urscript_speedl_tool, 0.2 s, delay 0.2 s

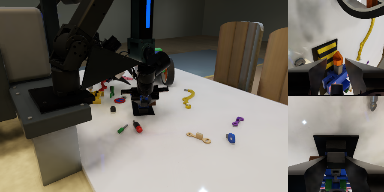R 0 333 746, -5 86 51, -99 1 -11, 26. L -59 305 952, 70 71 -8, 71 -69 9, 35. Camera 383, 0 37 93, 100 0 0

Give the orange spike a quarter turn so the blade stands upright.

speedl(in_tool([0.000, 0.000, 0.000, 0.00, 0.00, 0.00]), a=5) # right
rq_move(214) # right
speedl(in_tool([-0.005, 0.003, 0.003, 0.00, -0.01, 0.01]), a=5) # left
rq_move(154) # left
